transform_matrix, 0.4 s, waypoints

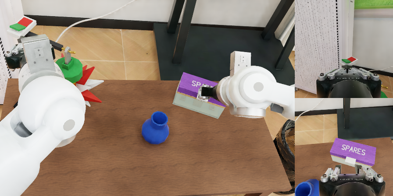R 535 -168 425, 57 -8 -82, -13 -99 1, 36. L 553 326 615, 89 30 -34, 32 -95 0, 0. Camera 3 199 1130, 58 -21 -79, -13 -98 16
right matrix: 0.814 -0.128 0.567 0.535 -0.101 -0.992 -0.078 -0.168 0.573 0.006 -0.820 0.425; gripper: 0.036
left matrix: 0.325 0.317 0.891 0.553 0.107 -0.949 0.298 0.326 0.940 -0.001 -0.342 0.615; gripper: 0.000

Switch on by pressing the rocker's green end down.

left matrix: 0.323 0.322 0.890 0.590 0.107 -0.947 0.304 0.339 0.940 -0.003 -0.340 0.614
